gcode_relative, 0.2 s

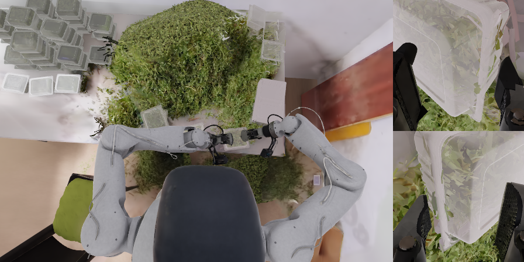R 376 -220 54, -14 69 -71, -15 69 71, 52. L 351 -125 53, 14 -69 -71, -14 69 -71, 54. Camera 181 9 1135, 19 2 -98, 7 -100 -1

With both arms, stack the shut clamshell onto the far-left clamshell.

T1 G91 G1 X0.2 Y-0.8 Z0.1 A0.0 B0.0 C0.0 S43.7
T2 G91 G1 X-0.4 Y-0.1 Z0.4 A0.0 B-0.3 C-0.3 S45.5
